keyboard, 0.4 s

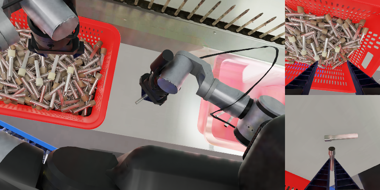R 204 930 136, -8 99 -8, 62 -1 -78, 12. L -97 750 228, -1 100 0, 100 1 2, 78. Camera 966, 20 97 15, 98 -21 0

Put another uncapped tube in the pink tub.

R> d27 r62 s6 i3 q12 l2 x12 L> d54 r17 s9 z22
